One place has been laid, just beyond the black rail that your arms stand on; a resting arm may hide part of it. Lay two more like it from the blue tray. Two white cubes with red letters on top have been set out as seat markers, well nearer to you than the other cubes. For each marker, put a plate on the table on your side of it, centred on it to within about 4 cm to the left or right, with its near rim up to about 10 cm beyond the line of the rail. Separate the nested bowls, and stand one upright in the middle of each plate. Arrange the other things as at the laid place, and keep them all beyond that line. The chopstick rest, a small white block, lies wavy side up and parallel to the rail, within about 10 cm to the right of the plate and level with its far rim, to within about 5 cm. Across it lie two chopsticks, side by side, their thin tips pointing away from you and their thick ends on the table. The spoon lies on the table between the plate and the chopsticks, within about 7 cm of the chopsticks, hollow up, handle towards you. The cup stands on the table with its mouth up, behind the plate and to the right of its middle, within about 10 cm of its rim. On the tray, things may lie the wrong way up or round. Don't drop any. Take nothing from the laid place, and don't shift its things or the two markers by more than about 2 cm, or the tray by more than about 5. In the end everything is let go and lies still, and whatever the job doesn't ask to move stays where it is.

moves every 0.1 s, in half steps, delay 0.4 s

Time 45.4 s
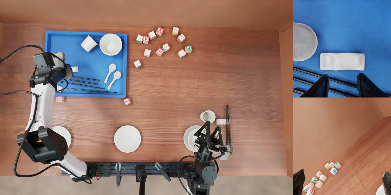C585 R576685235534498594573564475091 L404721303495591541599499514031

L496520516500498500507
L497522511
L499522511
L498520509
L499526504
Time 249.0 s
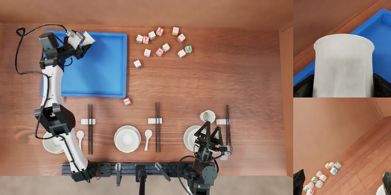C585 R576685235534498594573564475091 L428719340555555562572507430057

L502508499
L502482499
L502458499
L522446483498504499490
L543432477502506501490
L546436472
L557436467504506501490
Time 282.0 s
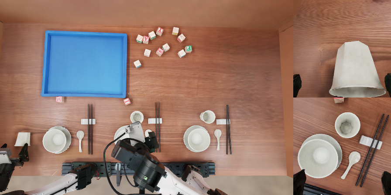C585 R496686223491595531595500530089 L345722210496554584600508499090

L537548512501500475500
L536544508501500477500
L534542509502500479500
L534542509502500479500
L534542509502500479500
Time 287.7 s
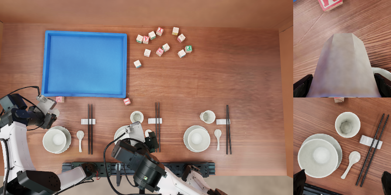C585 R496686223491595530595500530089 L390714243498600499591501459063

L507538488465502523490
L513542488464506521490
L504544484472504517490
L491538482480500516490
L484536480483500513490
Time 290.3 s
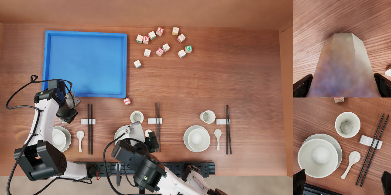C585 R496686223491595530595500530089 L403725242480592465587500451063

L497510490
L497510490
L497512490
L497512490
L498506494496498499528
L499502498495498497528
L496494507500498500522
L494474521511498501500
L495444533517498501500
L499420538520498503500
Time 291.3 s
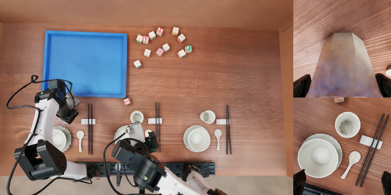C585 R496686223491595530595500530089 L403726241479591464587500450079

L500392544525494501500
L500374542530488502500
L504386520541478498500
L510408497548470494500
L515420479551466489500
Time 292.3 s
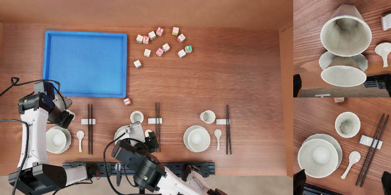C585 R496686223491595530595500530089 L403707238483595473593507463090

L519438473552468487500
L520438475552468487500
L520438475552468487500
L520438477552470487500
L521442479552470485500
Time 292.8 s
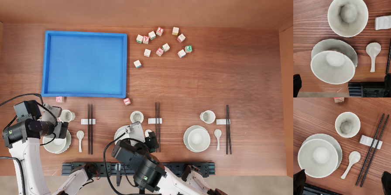C585 R496686223491595530595500530089 L403698230489599496599510487090

L523446481550472485500
L523460493538482487500
L521470506528492490500
L518478511519500492500
L514480511517502495500
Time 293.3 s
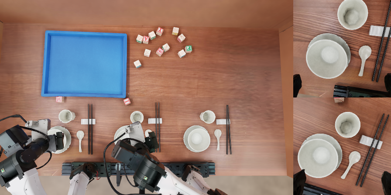C585 R496686223491595530595500530089 L404690222491598520599506513090

L511478509516502497500
L511480509516502497500
L510480507512502499500
L506486507508502500500
L503492503
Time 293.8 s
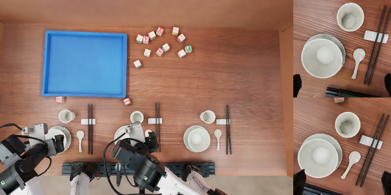C585 R496686223491595530595500530089 L405688221493596527598501520090

L501492502
L499494502
L498494501
L496496501
L496496501
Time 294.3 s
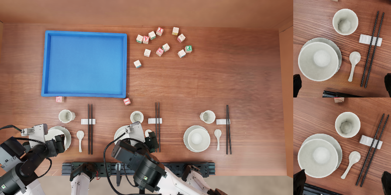C585 R496686223491595530595500530089 L407686222495595532598499519090

L498496501
L498496501
L496496501
L496496501
L498496501
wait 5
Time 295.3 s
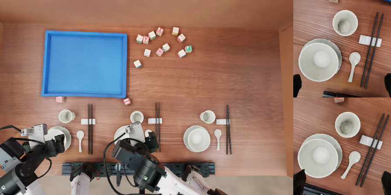C585 R496686223491595530595500530089 L406686222495594533598499519090

hold
hold
hold
hold
hold
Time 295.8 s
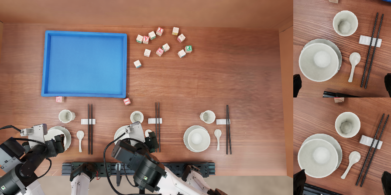C585 R496686223491595530595500530089 L406686222495594533598499519090

hold
hold
hold
hold
hold
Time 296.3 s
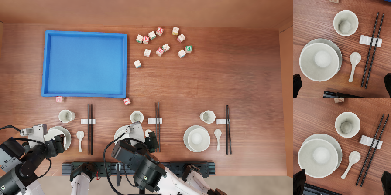C585 R496686223491595530595500530089 L406686222494594533598499519090

done
